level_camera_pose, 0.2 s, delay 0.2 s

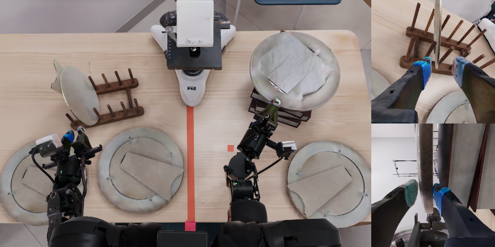R 221 858 363, 50 1 86, 0 100 -1, 19. L -287 860 291, -8 35 93, 91 -35 21, 24. Camera 998, -1 94 34, 100 1 0
R555715341550501586500600499019 L428715323492535593591465521024

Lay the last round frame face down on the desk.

R555710339552494585509600502000
